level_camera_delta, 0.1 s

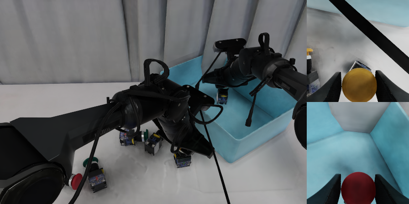R 207 494 644, -6 76 64, 99 -3 13, 38. L 72 502 412, 25 92 29, 74 1 -68, 38. Camera 576, 0 67 75, 100 1 0

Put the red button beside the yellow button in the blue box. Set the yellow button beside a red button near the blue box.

R495491509507501504462 L506499503501500498462
